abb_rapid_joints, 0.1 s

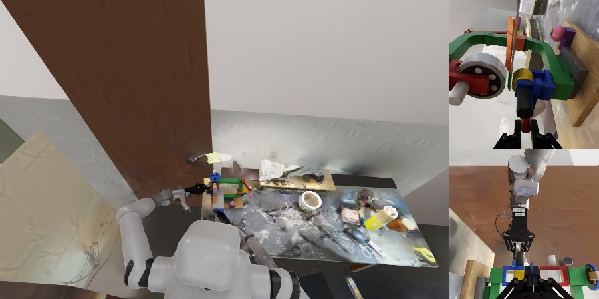R joints -11 33 -35 -111 -76 -9 -8, 361 27 123, 64 76 -1, 0 1 100, 2. L joints -66 34 120 -49 27 -42 58, 523 96 94, 33 -94 -2, -15 -3 -99, 12. Camera -102 -39 1193, 65 4 -76, 8 -100 2
T_ROB_R: MoveAbsJ [-11.3,32.8,-35.1,-110.6,-76.1,-9.3,-7.8], vmax, fine, tool0;
T_ROB_R: g_MoveTo 2.3;
T_ROB_L: MoveAbsJ [-66.2,34.0,119.9,-48.5,27.3,-42.4,57.5], vmax, fine, tool0;
T_ROB_L: g_MoveTo 12.3;

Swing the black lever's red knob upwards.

T_ROB_R: g_MoveTo 0.0;
T_ROB_L: g_MoveTo 10.6;
